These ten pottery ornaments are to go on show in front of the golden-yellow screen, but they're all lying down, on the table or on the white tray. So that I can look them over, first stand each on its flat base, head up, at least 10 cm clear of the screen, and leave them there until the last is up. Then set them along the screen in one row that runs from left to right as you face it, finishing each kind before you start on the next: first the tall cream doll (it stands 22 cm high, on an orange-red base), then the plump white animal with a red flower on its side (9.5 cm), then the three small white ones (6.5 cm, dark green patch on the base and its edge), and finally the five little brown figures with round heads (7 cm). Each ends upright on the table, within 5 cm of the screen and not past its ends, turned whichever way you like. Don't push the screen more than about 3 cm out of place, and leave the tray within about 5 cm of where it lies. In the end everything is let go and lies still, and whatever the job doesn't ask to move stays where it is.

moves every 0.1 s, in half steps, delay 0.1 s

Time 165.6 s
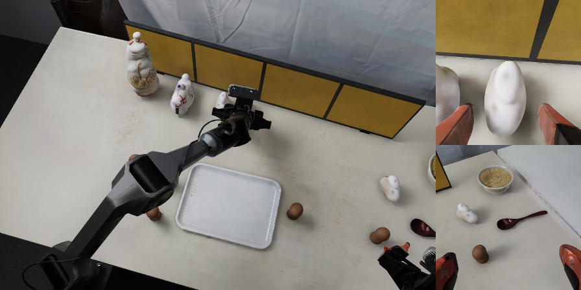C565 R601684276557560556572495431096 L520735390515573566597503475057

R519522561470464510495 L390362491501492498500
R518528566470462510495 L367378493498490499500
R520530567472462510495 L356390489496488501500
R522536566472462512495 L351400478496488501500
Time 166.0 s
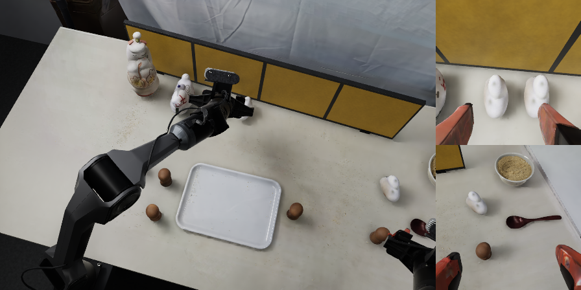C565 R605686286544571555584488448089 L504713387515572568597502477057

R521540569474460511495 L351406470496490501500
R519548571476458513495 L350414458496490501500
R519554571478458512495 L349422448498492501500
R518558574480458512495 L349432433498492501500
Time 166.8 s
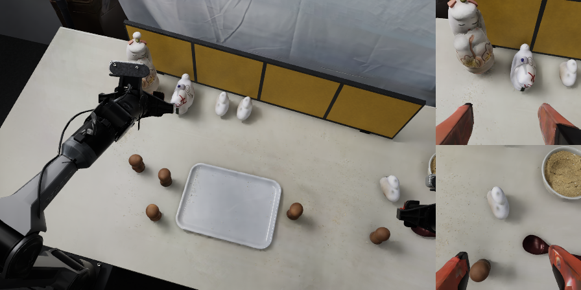C565 R615701309513586550599491491075 L456687370508572569599502486057

R507574562493460512495 L376486380501494498500
R503572555495464512495 L388504371504496499500
R499568550495466512495 L397518364504496499500
R495560541497472511495 L417534369506498498500
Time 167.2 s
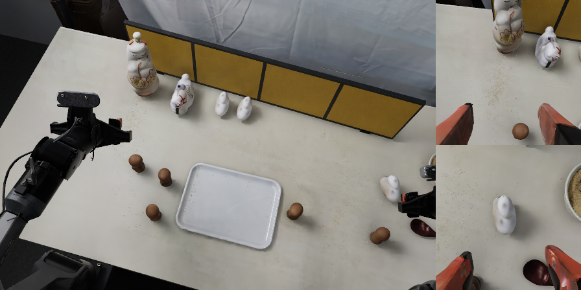C565 R618712319499588548599496511068 L436684351507570571599502488057

R492554533497474511495 L433544375506498498500
R488546526499480511495 L457544402506498498500
R487538520498482509500 L473540424504500499500
R485526512498488507500 L488522458
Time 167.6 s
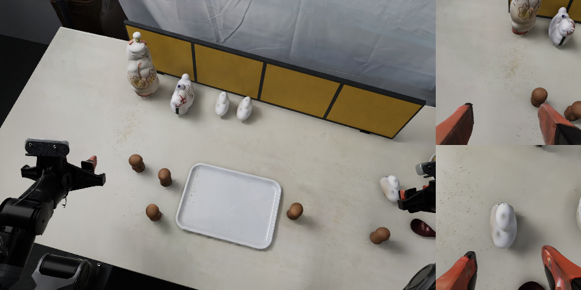C565 R620720324491588547598498522061 L424690332506566575599503490057

R485516506498492507500 L497512480
R484510502498494507500 L502502493
R482508503498496507500 L501500496
R482508501497496505500 L503500495
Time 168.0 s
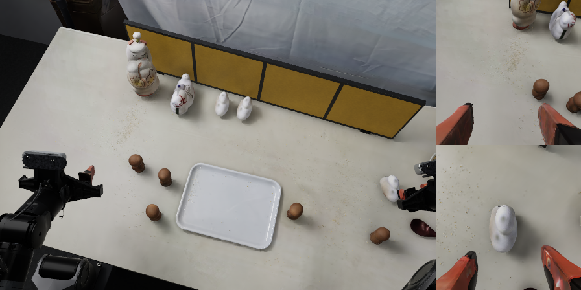C565 R620721325489587547597499524061 L423692328506565575599504489057

R484510500497496505500 L503500495
R485508500
R489508499
R494504500
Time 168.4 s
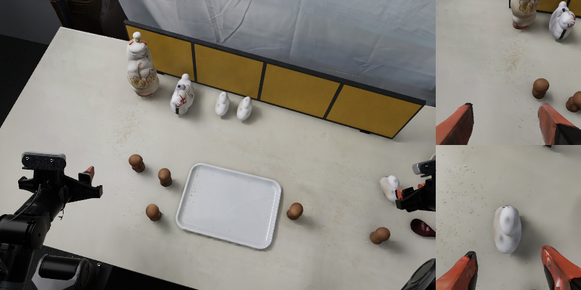C565 R619722326487588547597501526061 L423692328506566575599503489057

R498504499
hold
hold
R496530509
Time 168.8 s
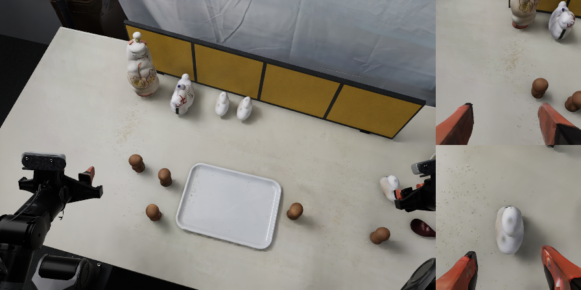C565 R618722326486588546597501526061 L423692328506566575599502490057

R493558521
R492576531
R497576536
R501564533
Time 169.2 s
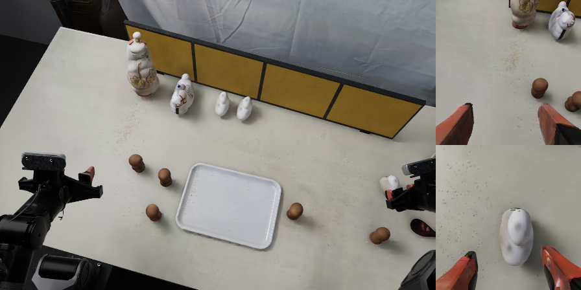C565 R616731328484588545596504527061 L423692328506566575599502490057

R502552531
R502540524
R501530520
R504516514503502497495
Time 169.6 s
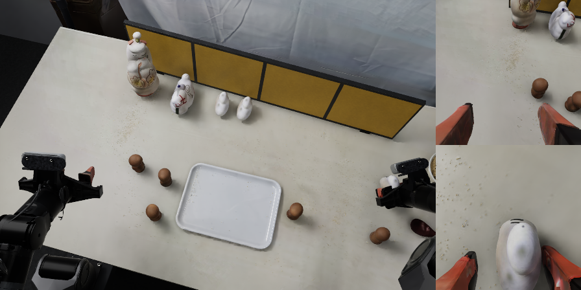C565 R615740333484588545596504527061 L423692328506566575599502490057

R506506509503502497495
R507500504503502497490
R507500502501502496490
R506500500499502496490
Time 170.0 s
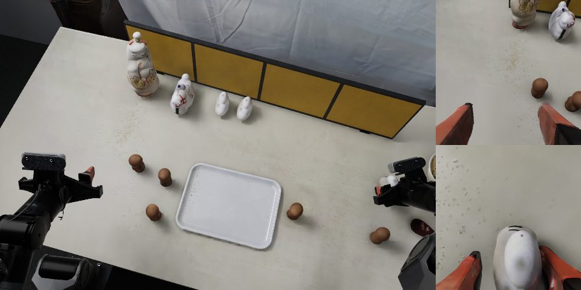C565 R615741334485587546596503527051 L423692328506566575599502490057

R506500500499502498490
R504500499499500498490
R504500499499500498490
R502500499499500498490
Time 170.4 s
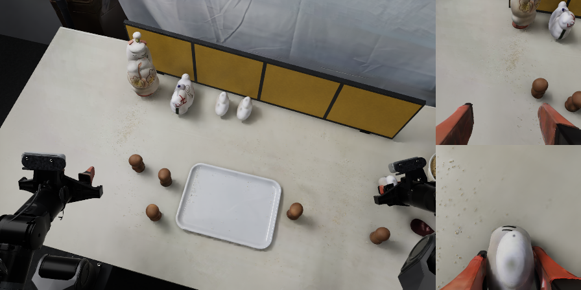C565 R615741334486587547596502526040 L423692328506566575599502490057

R502500499499500498495
R502500499500500500495
R499500498500500500495
R499500498500500500505
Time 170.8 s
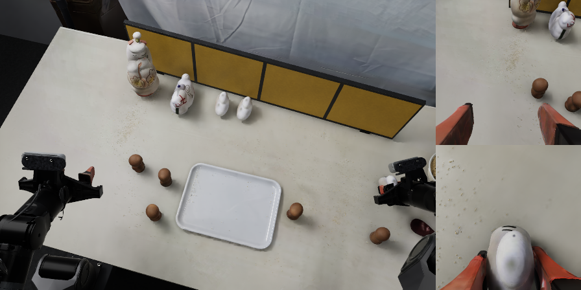C565 R615741334486587547597502526040 L423692328506566575599502490057

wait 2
R498464501
R496428501
R480382489500498500500
R464346481501498502500
R440340462499500502500
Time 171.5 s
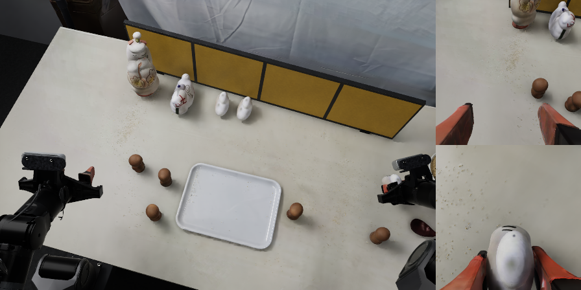C565 R614732332486588545596502526040 L423692328506566575599502490057

R422348449497502503500
R405378464490508503500
R391404482484514502500
R390440524483520498500
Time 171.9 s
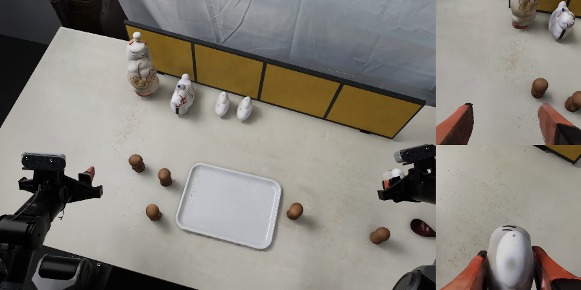C565 R602709326487590542597503525040 L423692328506566575599502490057

R395458558484526496500
R399472592494528493500
R397482609500530494500
R391498619505528495500
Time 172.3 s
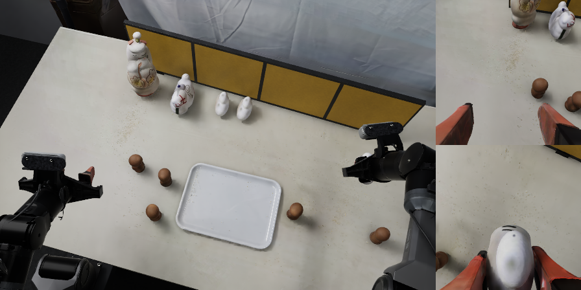C565 R583703335494594534599501514040 L423692328506566575599502490057

R391502625509526495500
R390506629514524498500
R393510631516522500500
R399524633517520502500
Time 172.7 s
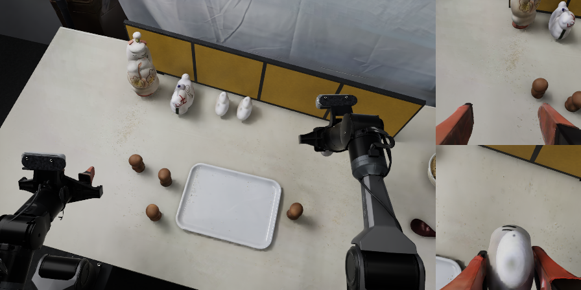C565 R564706354501593536600498502040 L423692328506566575599502490057

R408536633517518502500
R421558629515514502500
R430574625515512502500
R442588607513512503500
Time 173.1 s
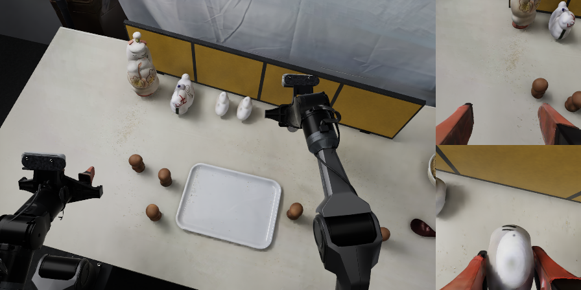C565 R548716375505591542600498494040 L423692328506566575599502490057

R448594591511510503500
R464580559511508501500
R479560537509504502500
R491530521509502502500
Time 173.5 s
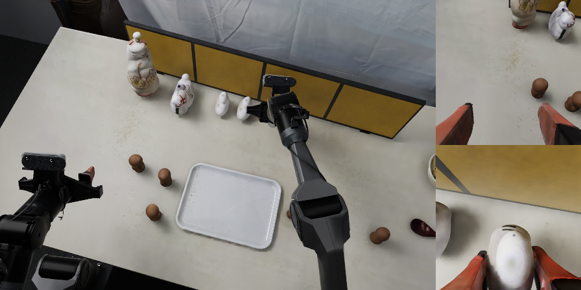C565 R541733386507590543599498489040 L423692328506566575599502490057

R496512518509502502500
R499506513507502502500
R499506511506500500500
R498508509
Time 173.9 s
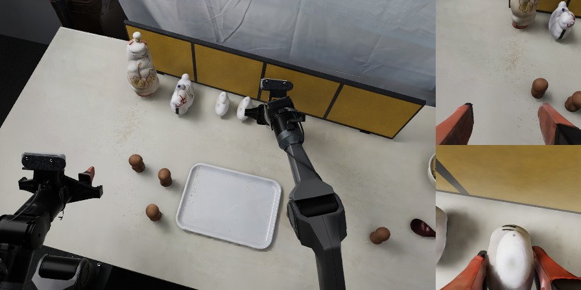C565 R540739388507589545599498488040 L423692328506566575599502490057

R498508509
R498506509
R498504507
R498500507
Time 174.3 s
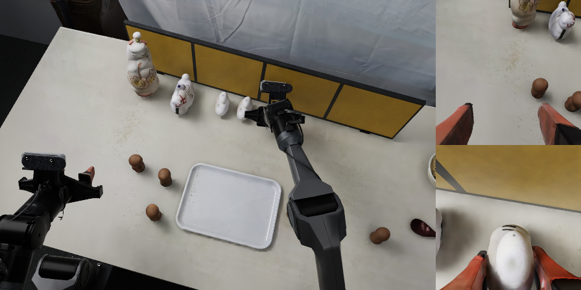C565 R540741388507589545599498488040 L423692328506566575599502490057

R497500505
R497498503501502502522
R499498502501502502522
R499498502501500502514
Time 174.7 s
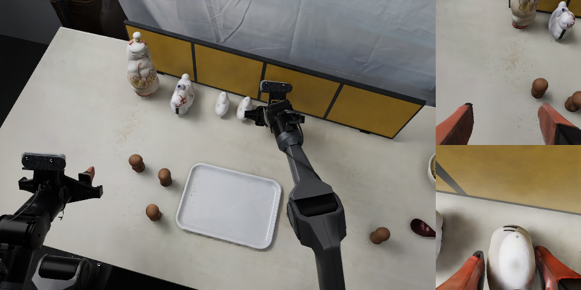C565 R540741389507588546599498488054 L423692328506566575599502490057

R499496502
R499496502
R499496502
R499496502
R499496502
hold
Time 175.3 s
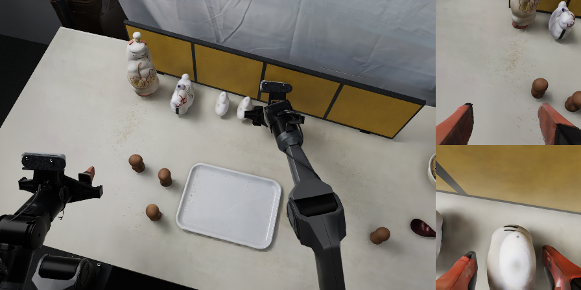C565 R540742389507588546599498488061 L423692328506566575599502490057

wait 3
R500470492
R498440484
R478402465502496499500
R457376449506492498500
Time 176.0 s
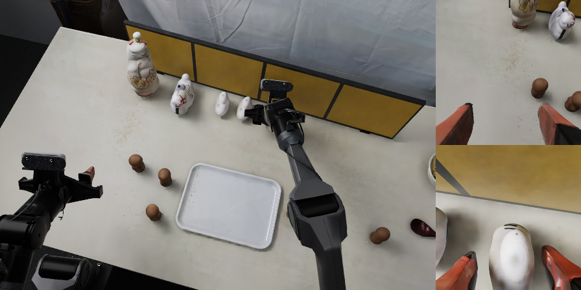C565 R540737388507588546599499488061 L423692328506566575599502490057

R423386430508482498500
R392408415510472497500
R378438403512466497500
R375454399514464498500
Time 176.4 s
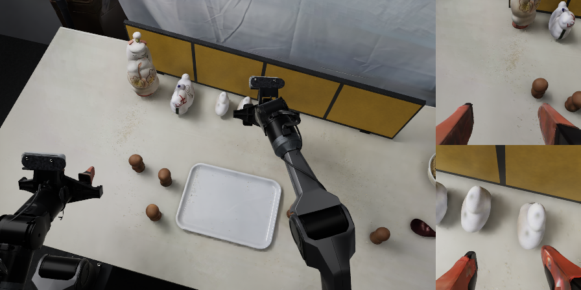C565 R528720376502587550600499498061 L423692328506566575599502490057

R375466399515462502496
R371472400518460504500
R364482413518458504500
R357490425518458504500
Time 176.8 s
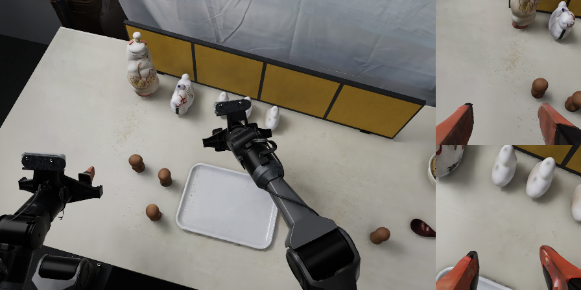C565 R507715359490583554598499520058 L423692328506566575599502490057

R347498442516458504500
R342504452514458506500
R340512459514460506500
R339520465512462505500
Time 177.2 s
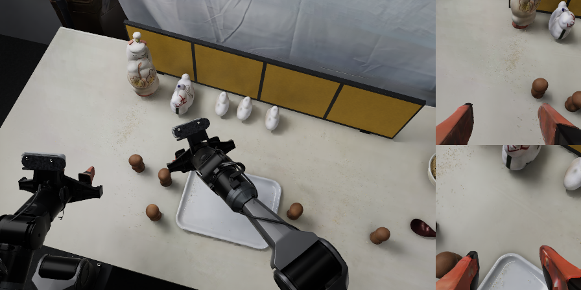C565 R485714350476579556592500539058 L423692328506566575599502490057

R354524465510466506500
R368522465510468506500
R398516468509476504500
R420512474507482504500
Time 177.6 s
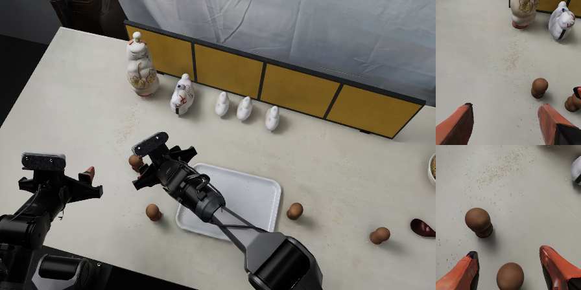C565 R459719343462575554582500558058 L423692328506566575599502490057

R453504486505488503500
R476500496504494501500
R492498500
R494498500
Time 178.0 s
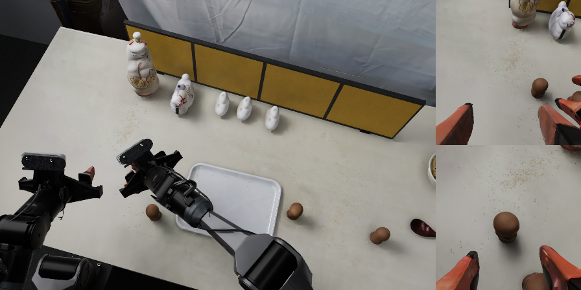C565 R452720341458574553578500563058 L423692328506566575599502490057

R496500499
R496500499
R496500499
hold
hold
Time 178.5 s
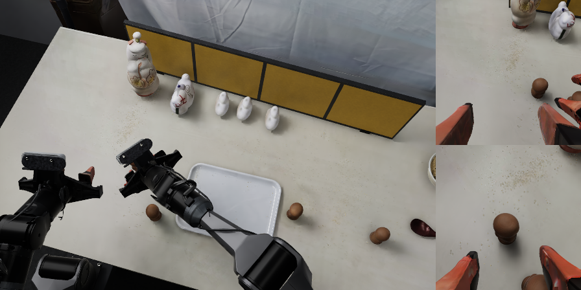C565 R452720341458573553578499563058 L423692328506566575599502490057

hold
hold
R484522511500506500500
R469544525500510500500
R463558533500512500500
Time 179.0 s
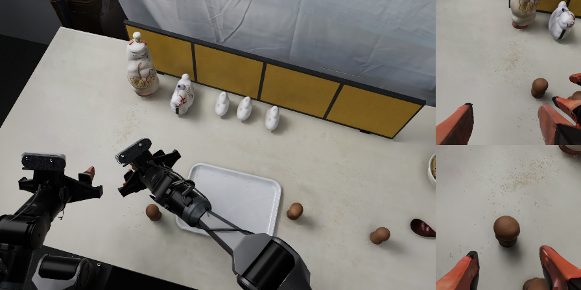C565 R450721343458573554579499562058 L423692328506566575599502490057

R468562534498512499500
R475554532498510499500
R481542530498508499500
R488532526499506498500
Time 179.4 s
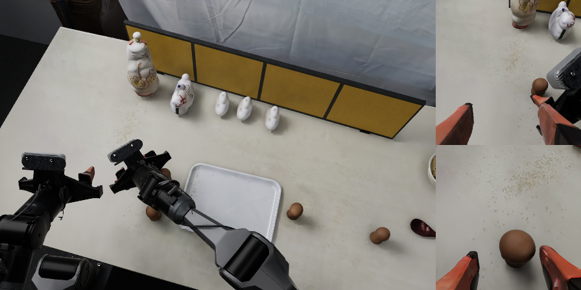C565 R443731348460572556582500558058 L423692328506566575599502490057

R494524522
R499514513
R504506507
R507502504497502497495
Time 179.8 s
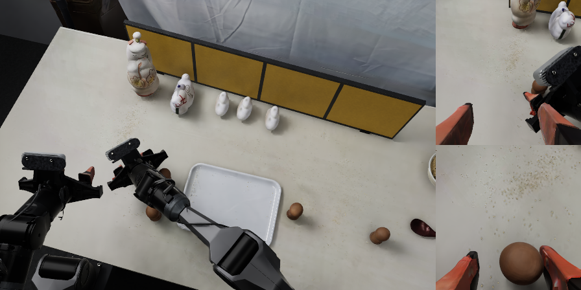C565 R441735350461572557582500557058 L423692328506566575599502490057

R507500502497502497495
R509500502497502497490
R509502502498502499490
R506502500498500499490
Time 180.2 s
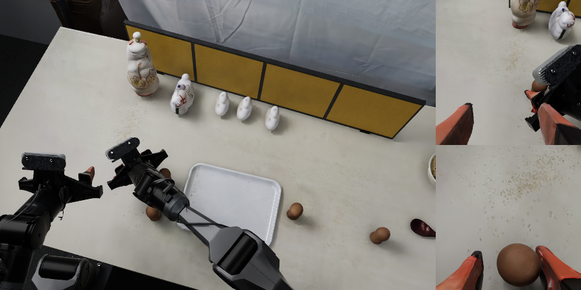C565 R441735351462573557583499556048 L423692328506566575599502490057

R504500501498500499490
R505500503500500500490
R505498503500502500490
R503498503500502500490
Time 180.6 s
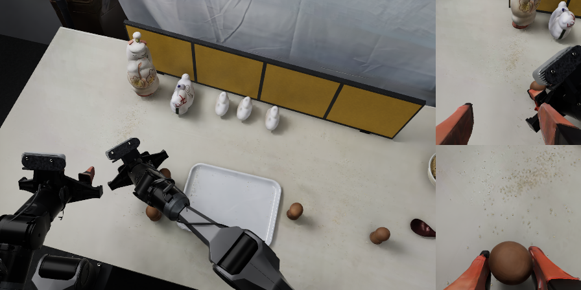C565 R442736350462574556583499556036 L423692328506566575599502490057

R503498503500500500495
R503498503502500499495
R503498503500500500495
R501498502500500500505
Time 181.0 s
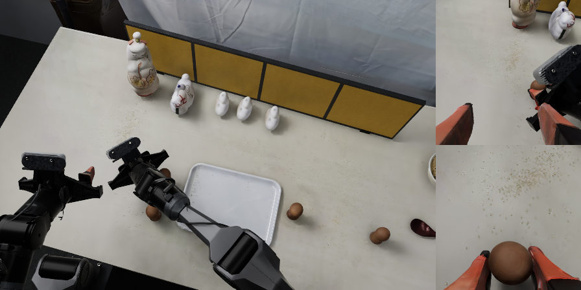C565 R442736351462574556583499556036 L423692328506566575599502490057

hold
hold
hold
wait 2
R498464501
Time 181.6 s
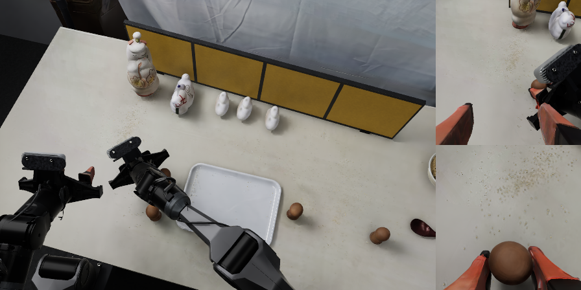C565 R442736351463574556583499556036 L423692328506566575599502490057

R498428501501502502500
R514386513502506501500
R531352523503510503500
R559340536503516503500
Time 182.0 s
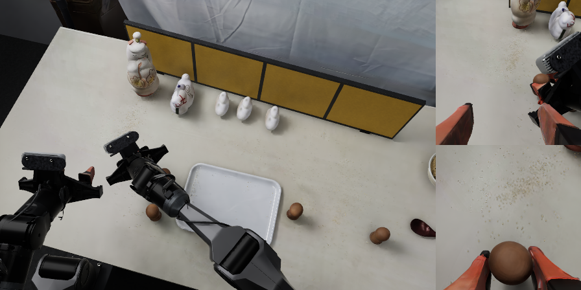C565 R443727352464574557584498555036 L423692328506566575599502490057

R582344544502520501500
R613376556500526500500
R631406564500528500500
R643438569498532501500
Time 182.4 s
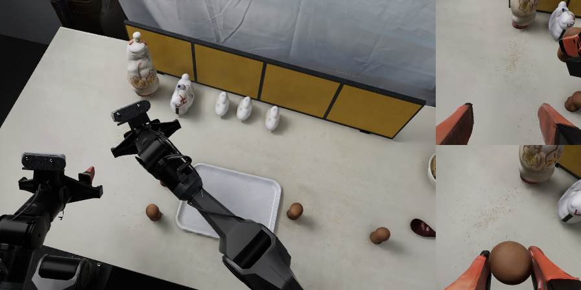C565 R456703360470573561589499545036 L423692328506566575599502490057

R649456574500534500500
R654474570500536500500
R655484566500538500500
R659490560500538500500
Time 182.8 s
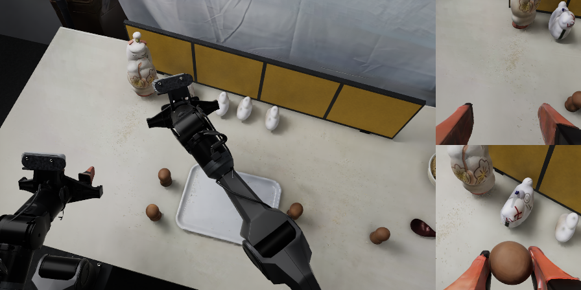C565 R480697372483574565596498528036 L423692328506566575599502490057

R661490558504538501500
R663494551504536501500
R663496545506536500500
R663506536506536500500
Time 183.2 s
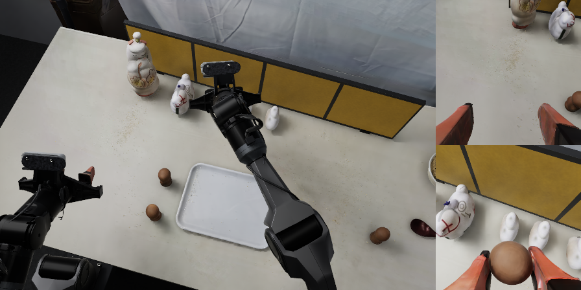C565 R507697380497575566600498507036 L423692328506566575599502490057

R664514532506536500500
R658530525506536500500
R657542521506534500500
R638570520506530500500
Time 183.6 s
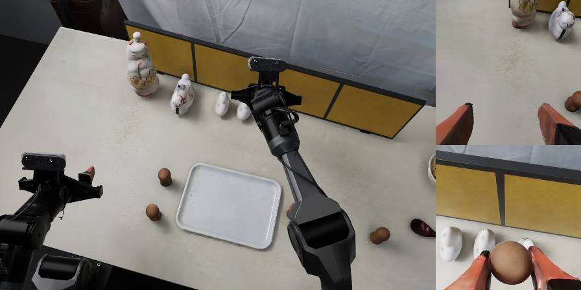C565 R534702385511575565599497486036 L423692328506566575599502490057

R621590519506526500500
R593608516506520500500
R572624512504514501500
R541614505502506501500
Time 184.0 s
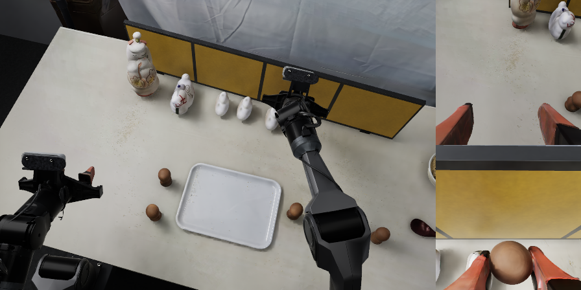C565 R554716387521574564596498471036 L423692328506566575599502490057

R519594503
R505558503
R499534504
R499522502
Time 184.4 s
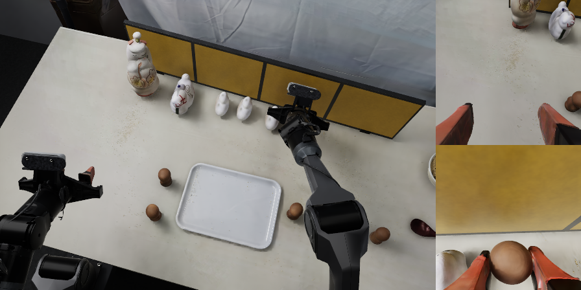C565 R558731386522574564595498469036 L423692328506566575599502490057

R499522502
R500524500
R500526500
R499524498
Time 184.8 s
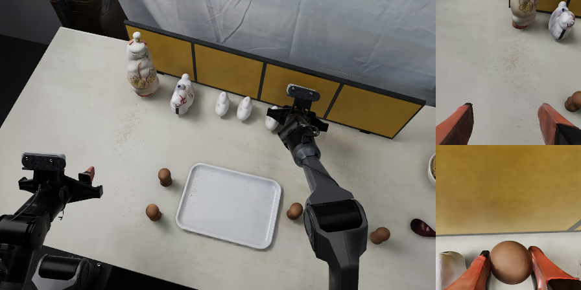C565 R558733387522573565595499469036 L423692328506566575599502490057

R499522498
R499518498
R499514498
R498512499500500500522
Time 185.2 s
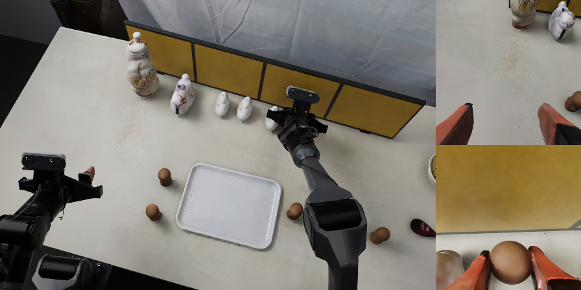C565 R558734387522573565595498469036 L423692328506566575599502490057

R499510498500500500522
R498510499498498501514
R498510499
R499510496
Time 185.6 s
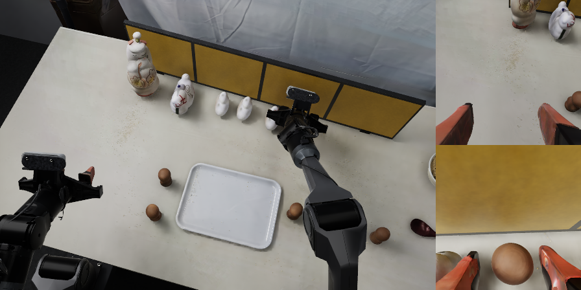C565 R558734387522572565595499469057 L423692328506566575599502490057

R499508498
R499504498
hold
hold
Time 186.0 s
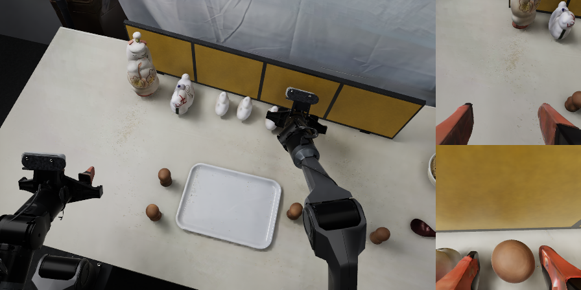C565 R557736387522573565595499470057 L423692328506566575599502490057

hold
hold
R500470494
R499440490502502499500
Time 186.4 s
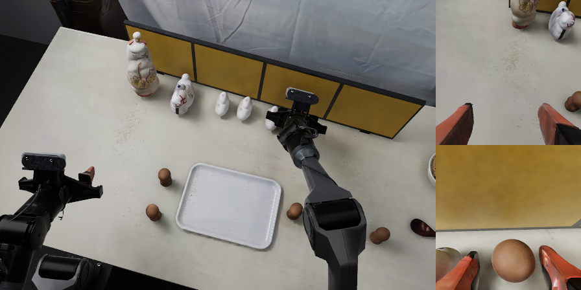C565 R557736387521573565595499470057 L423692328506566575599502490057

R472406472505488496500
R445382459511472493500
R409392440514452490500
R380410431518436491500
